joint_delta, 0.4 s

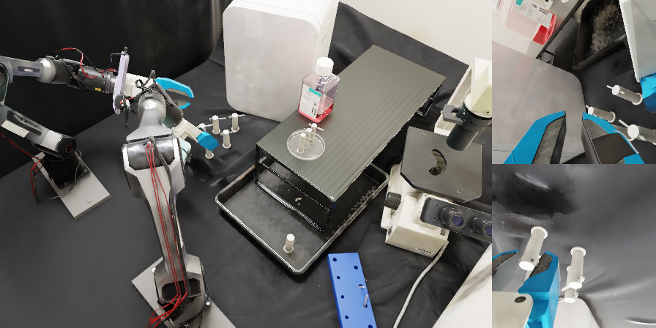R joints 59 109 -81 -27 54 22, 333 45 58, 45 4 -89, -8 100 1, 30. L joints 25 70 -23 90 -60 146, 345 118 178, 68 -66 -32, -53 -14 -83, 13. Camera -108 -562 904, 44 44 -79, 71 -71 0

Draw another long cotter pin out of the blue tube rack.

R488422508524579485501 L500500500500500500501
